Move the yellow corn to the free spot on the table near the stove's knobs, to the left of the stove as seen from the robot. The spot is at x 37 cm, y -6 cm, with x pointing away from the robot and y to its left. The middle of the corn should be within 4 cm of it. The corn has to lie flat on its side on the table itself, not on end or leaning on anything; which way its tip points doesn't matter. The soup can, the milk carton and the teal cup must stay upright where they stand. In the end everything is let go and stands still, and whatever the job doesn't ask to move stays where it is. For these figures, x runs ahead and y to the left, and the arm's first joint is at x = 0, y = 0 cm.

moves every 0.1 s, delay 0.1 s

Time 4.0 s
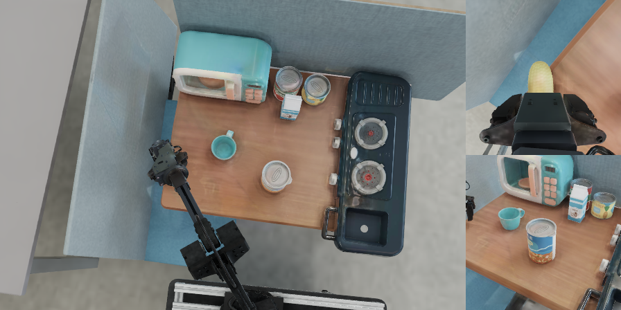C578 R463770297495600496415494447053

R497506502
R497506502
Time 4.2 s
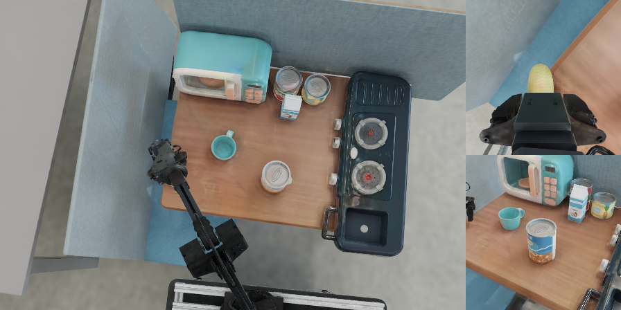C578 R462771298496600496416494447053

R498506501
R499507500
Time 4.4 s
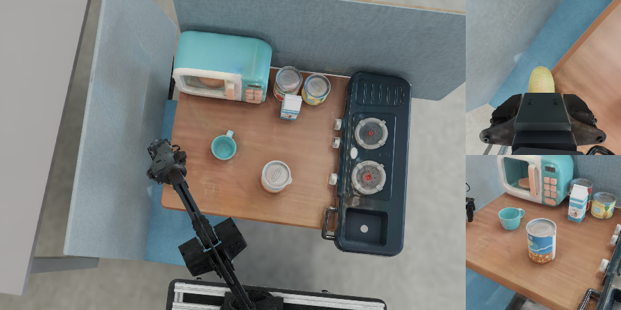C578 R462772298495600496416494447053

R501507499
R502507498
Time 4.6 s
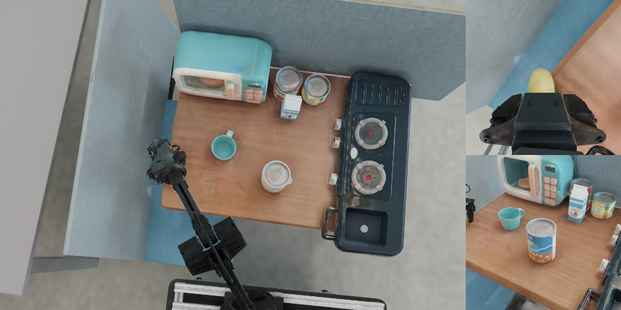C578 R462772298495600497416494447053

R501507498
R501507498
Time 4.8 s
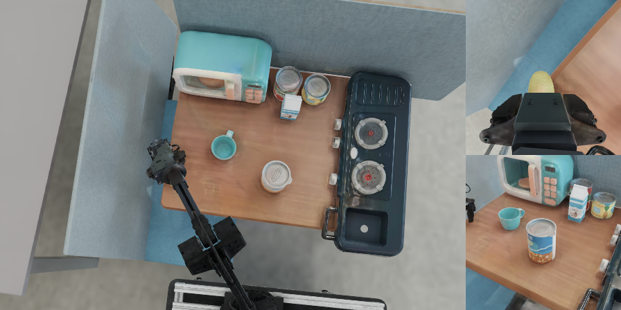C578 R461773299494600498416494447053

R501509498
R501508499
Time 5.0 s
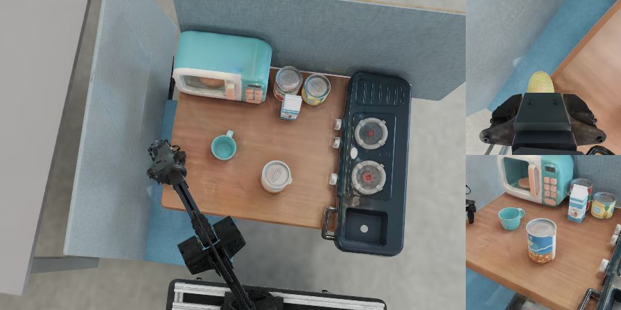C578 R461774299494600498416494447053

R501508499
R501509498
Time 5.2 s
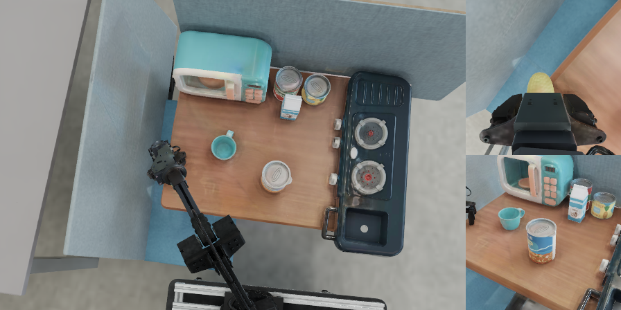C578 R461775299494600498416494447053

R501509499
R500508499
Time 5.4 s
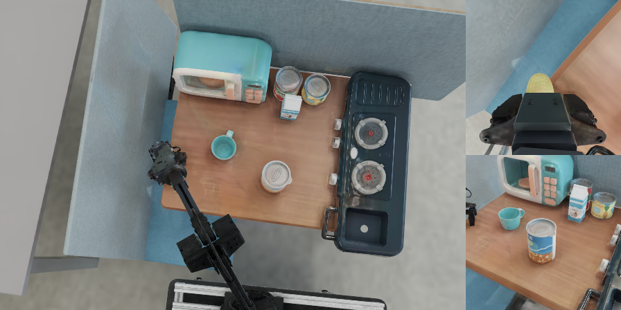C578 R461776299494600498416494447053

R500500500
R500500500
R501503499
R501503499
R500501500500500500474
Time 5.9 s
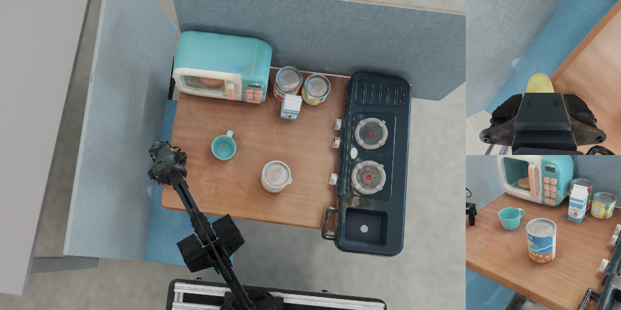C578 R461776299494600498416494447053

R500499499500500500474
R500500499500500500460
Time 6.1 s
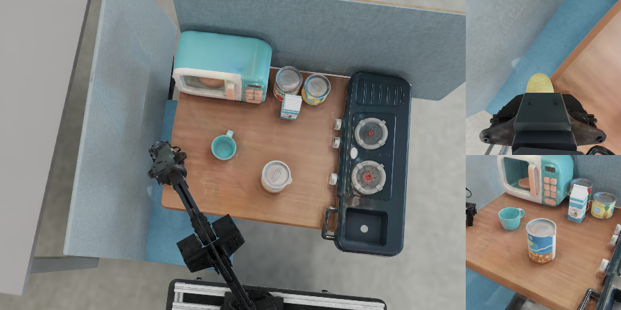C578 R461776299494600498416494447032

R501501499499500500468
R501500500500500500470
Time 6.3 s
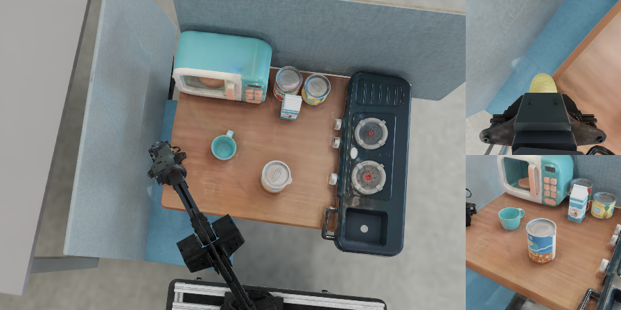C578 R461776299494600498416494447031

R500501499500501500470
R500500499500501500470
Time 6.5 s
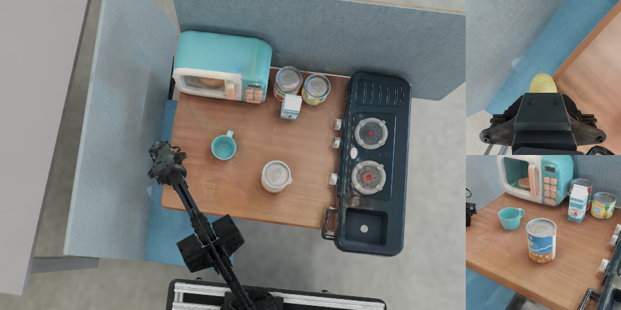C578 R461776299494600498416494446031

R502492505
R504484510
R508478510499503500490
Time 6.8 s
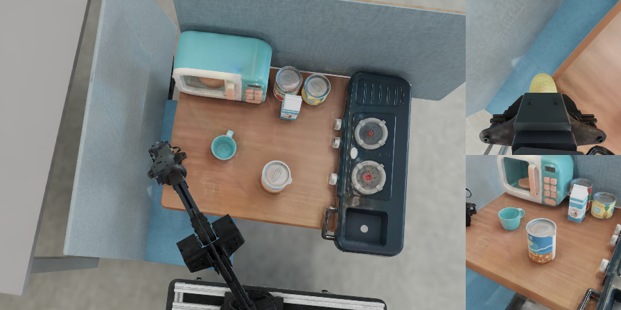C578 R462775298496600496416494446031

R513476512500505500490
R520474511501507500490
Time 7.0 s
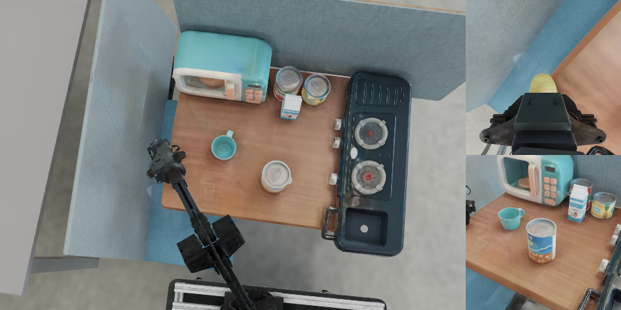C578 R462773298496600495416494446031

R528473512502508501490
R522482509502506501490
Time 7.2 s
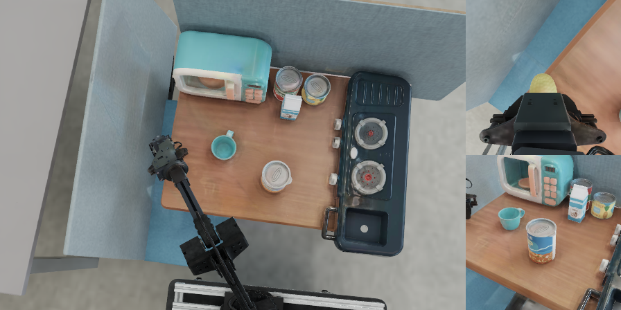C578 R464768300496600495415494448031

R513491506501504500490
R506497503
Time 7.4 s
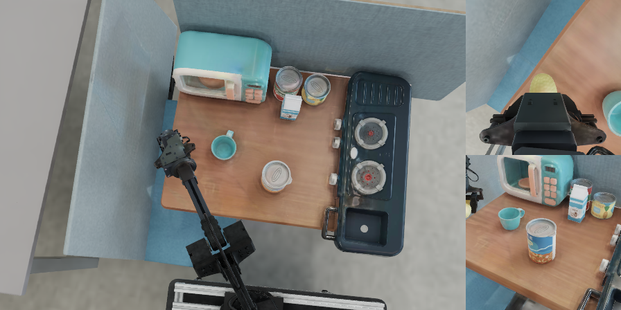C578 R468765302495600497413494451031

R503498501
R503499501
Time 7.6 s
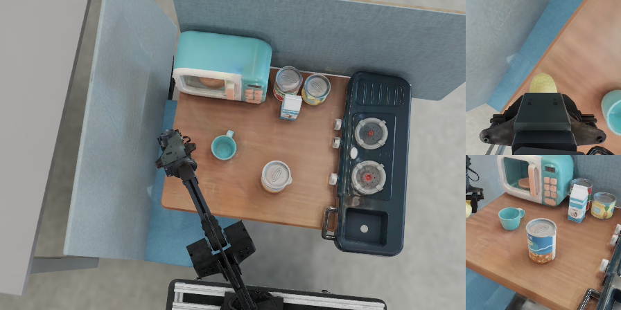C578 R468765302495600497413494451031

R504499502
R503499502
R502499501
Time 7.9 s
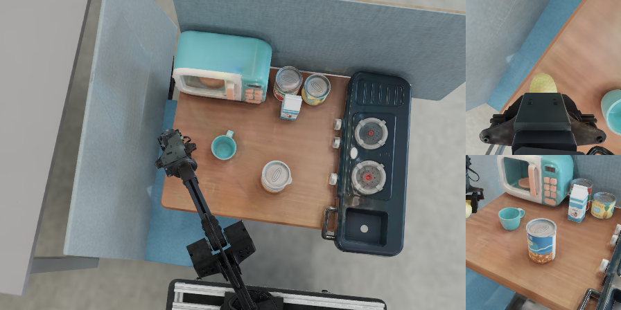C578 R468765302495600497413494452031

hold
hold
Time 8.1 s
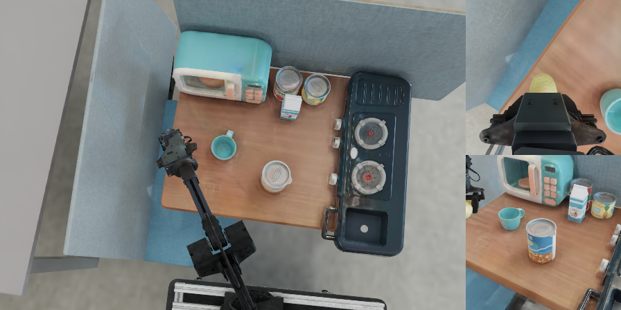C578 R468765302495600497413494452031

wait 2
R514495503500503500490
R528490505500506500490
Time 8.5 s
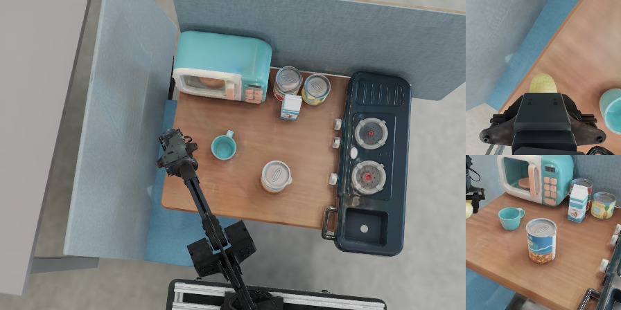C578 R469764302495600497412494453031

R533488507501507500490
R536487508501508499490
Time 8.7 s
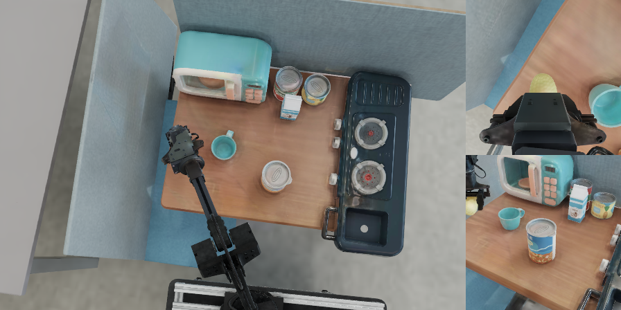C578 R474762304495600498410494456031

R537488507500508499490
R537488507500508500490
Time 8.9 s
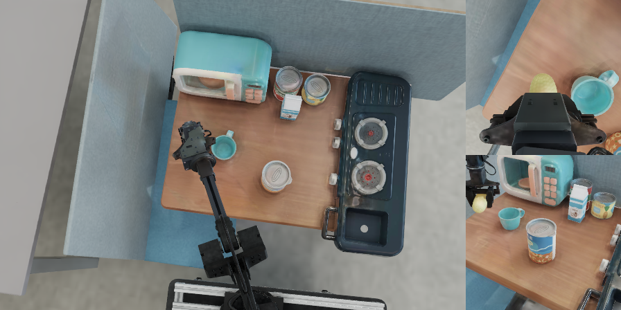C578 R482759306495600499408495461031

R525492505500505500490
R526492505500506500490
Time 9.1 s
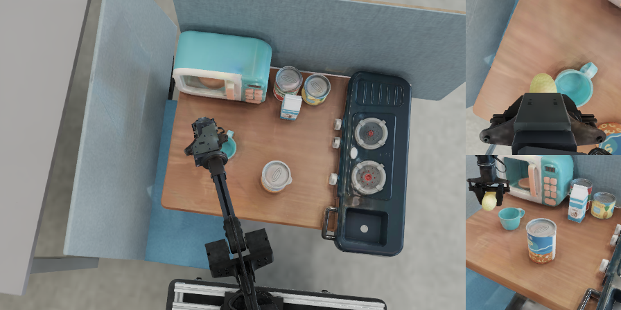C578 R488757307495600499406495466031

R530490505500506500490
R536488506500508499490
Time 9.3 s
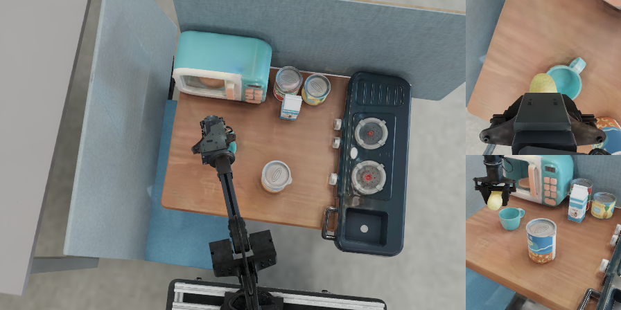C578 R492756307496600497405495468031

R526492505500506499490
R525492504501505500490
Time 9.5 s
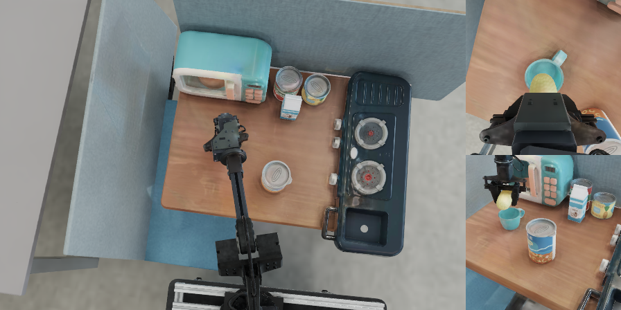C578 R499754307496600497404496474031

R530489503501506500490
R537487504501508500490
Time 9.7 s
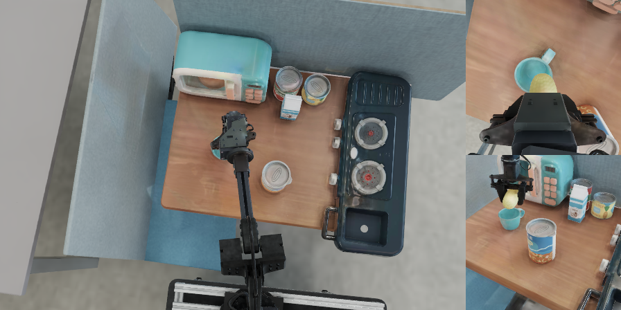C578 R502754308496600496403496475031

R526491503501506500490
R527495501500506500490
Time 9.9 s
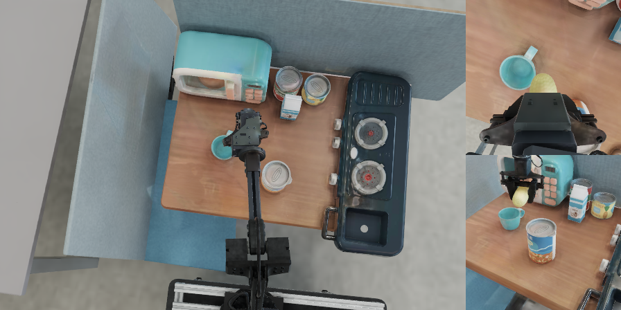C578 R510751309496600498402496481031

R532496500500506500490
R539494500501507499490
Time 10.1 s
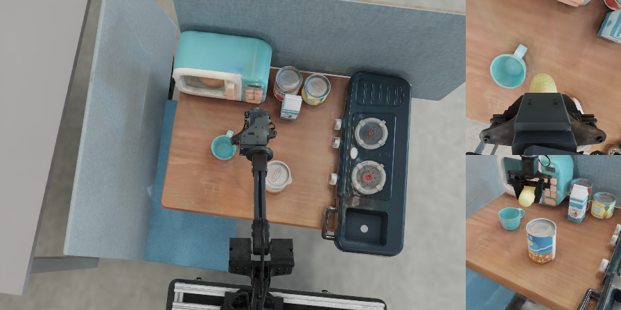C578 R514750309496600497401496484031

R528496500501506499490
R527503499500506500490
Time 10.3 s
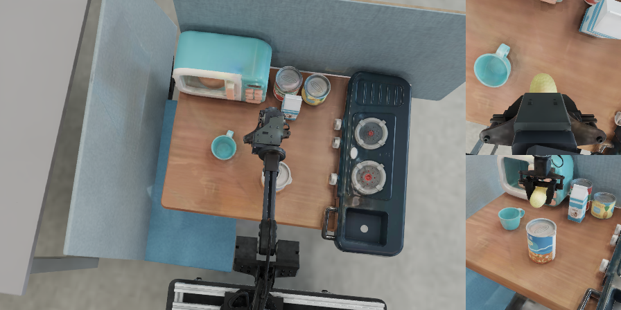C578 R521750308497600498401497489031

R530507499500506500490
R530508499501506500490
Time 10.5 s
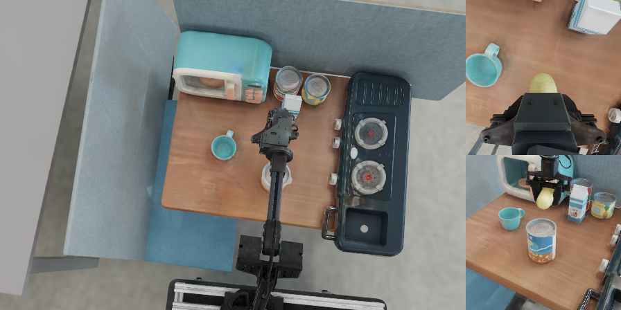C578 R524750308497600498400497491031

R529515498501507500490
R527525497500508500490
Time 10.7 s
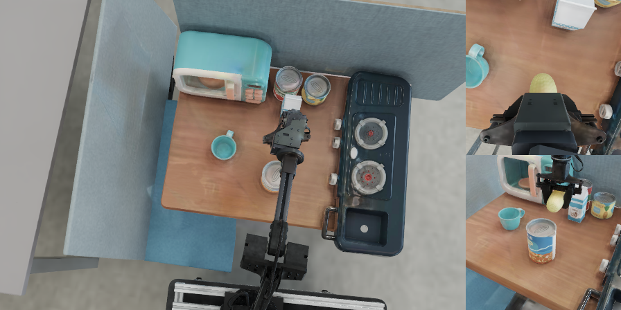C578 R531750308498600501400498496031

R519521497499506500490
R513527496499506500490
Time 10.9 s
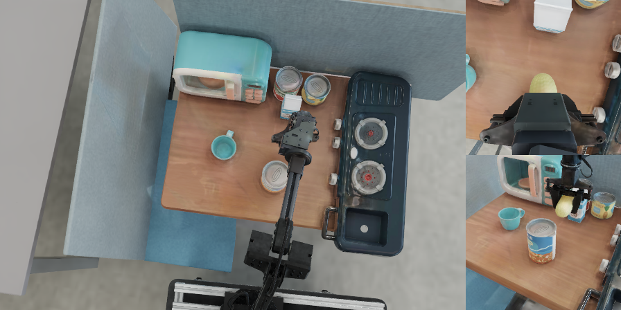C578 R535754308498600501400498501031

R509533496500506500490
R507534495499506500490
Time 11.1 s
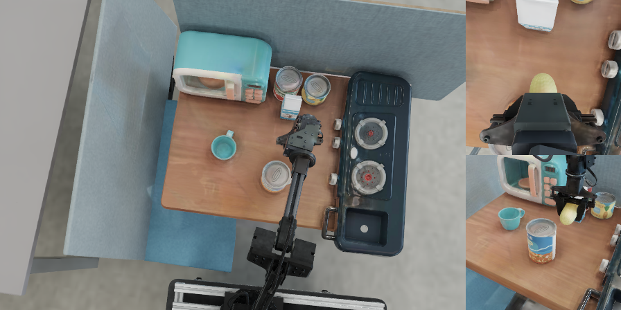C578 R537760308499600502400499503031

R506524496499505500490
R503519498499503500490
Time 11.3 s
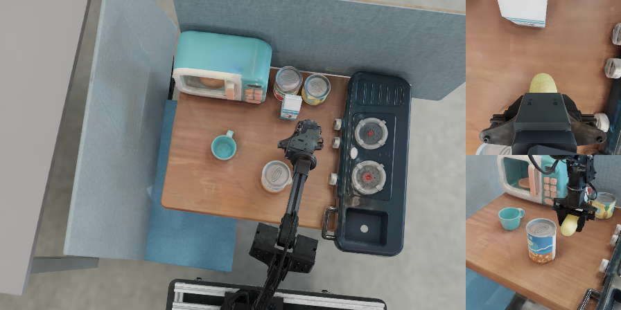C578 R538764307499600501400499506031

R501518499
R500519498499502500490
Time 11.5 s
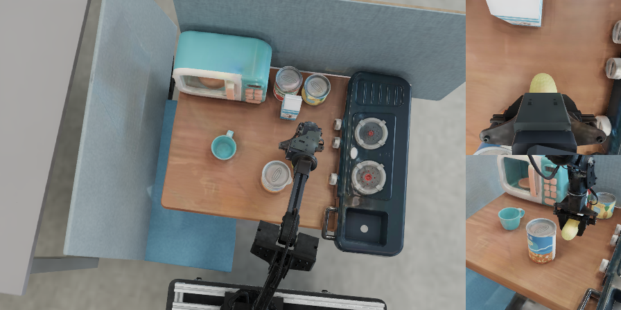C578 R539767307499600502400499507031

R500517498
R500514498500502500490
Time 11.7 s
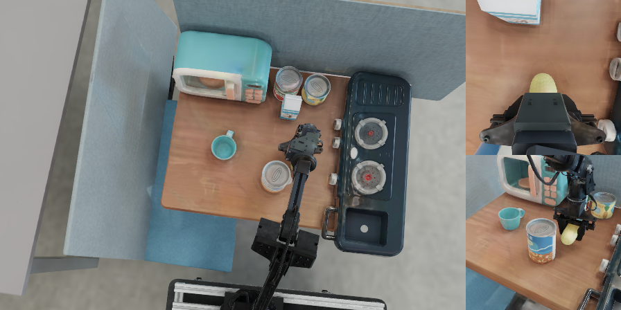C578 R539770307499600501400499508031

R500512499
R500510499
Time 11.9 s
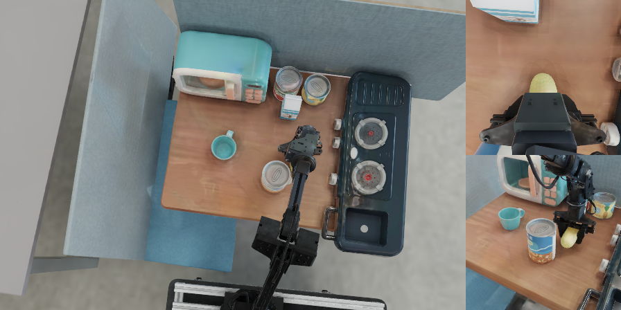C578 R539772307499600501400499509031

R499510500
R499511499
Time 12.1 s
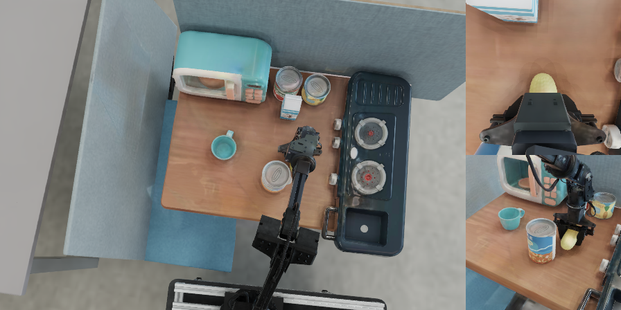C578 R539773307499600502400499509031

R500509499
R500507499499501501523
